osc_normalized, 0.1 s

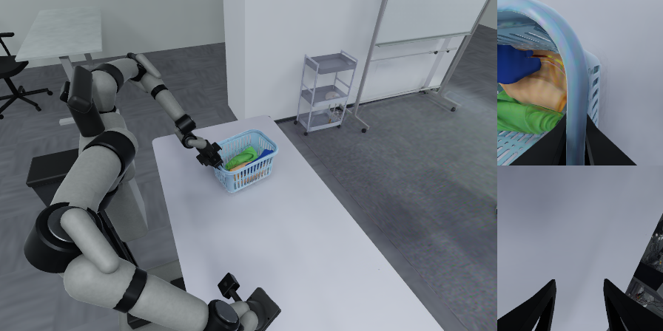R 288 -496 234, 46 18 -87, 81 30 50, 44. L 352 133 156, 43 -17 -89, -90 -20 -39, 11. Camera 151 -717 974, 27 68 -68, 93 -36 1

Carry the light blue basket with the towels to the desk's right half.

[0.000, 0.000, 0.000, 0.000, 0.000, 0.000, 0.02, 0.003, -0.042, 0.000, 0.006, 0.001, 0.006, 1.00]
